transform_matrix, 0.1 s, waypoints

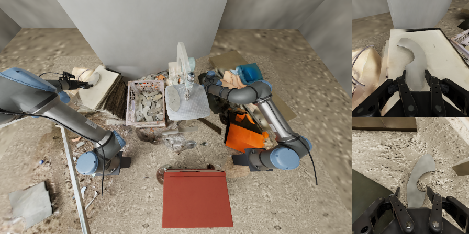R 724 -251 49, -28 19 -94, 56 83 -1, 70. L 651 825 373, 62 -33 -71, -47 -88 1, 51. Camera -4 80 1154, 39 -2 -92, -2 -100 1
right matrix: -0.778 0.561 -0.283 0.724 0.529 0.828 0.186 -0.251 0.339 -0.005 -0.941 0.049; gripper: 0.070
left matrix: 0.627 -0.466 0.624 0.651 -0.325 -0.885 -0.334 0.825 0.708 0.007 -0.706 0.373; gripper: 0.051

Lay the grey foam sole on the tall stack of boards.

right matrix: -0.778 0.559 -0.288 0.723 0.527 0.829 0.185 -0.250 0.342 -0.008 -0.940 0.047
left matrix: 0.627 -0.464 0.625 0.650 -0.325 -0.886 -0.331 0.826 0.707 0.004 -0.707 0.372; gripper: 0.011
